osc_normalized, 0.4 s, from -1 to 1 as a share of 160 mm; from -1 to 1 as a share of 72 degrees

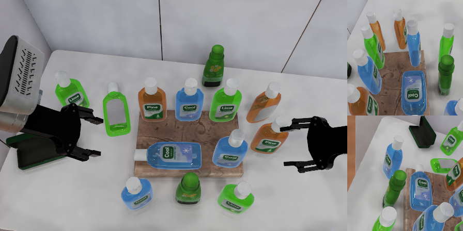R 313 -153 272, 18 63 -76, 96 7 28, 57. L 315 212 278, 14 -58 -80, -99 -6 -13, 57. Camera 102 55 764, 48 2 -88, 4 -100 0

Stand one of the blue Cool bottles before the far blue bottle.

[0.156, -0.305, 0.055, -0.312, -0.158, 0.008, -0.79, 0.066, 0.139, 0.012, 0.103, -0.018, -0.002, -0.81]
